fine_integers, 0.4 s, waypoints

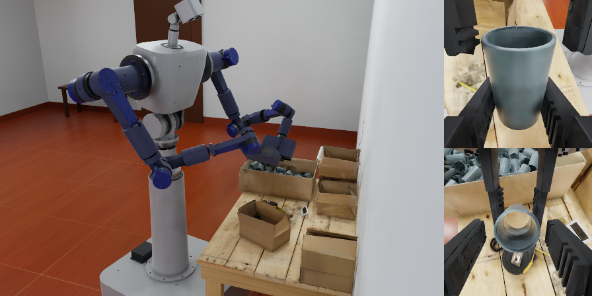R 372 210 230, -1 71 -71, 100 1 -1, 39. L 372 237 199, -1 -66 -75, -100 0 1, 26. Base. Head 17 63. Camera 1070 -1254 893, -51 79 -34, 84 54 0
37221,20953,23007,-17547,-17577,-7187,3908,37229,23701,19945,17975,-17935,6762,2649,0,0,0,2999,10996

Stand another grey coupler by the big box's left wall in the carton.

37218,21547,22405,-17551,-17572,-7154,2485,37218,23697,19951,17973,-17932,6763,2265,0,1,6,2994,10986
